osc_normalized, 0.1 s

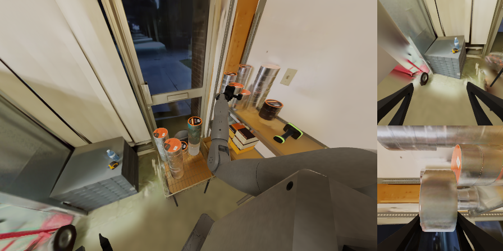R 435 -887 213, 3 -100 -3, 0 3 -100, 52. L 444 249 37, 93 0 -38, -11 -95 -28, 90. Base. Head -51 43. Camera 180 -6 601, 46 -56 -68, -77 -63 -1

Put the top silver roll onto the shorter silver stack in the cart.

[0.038, 0.151, 0.017, -0.004, 0.006, 0.118, 0.76, 0.000, 0.000, 0.000, 0.000, 0.000, 0.000, -0.98, 0.000, 0.000, 0.000, 0.000, 0.000]
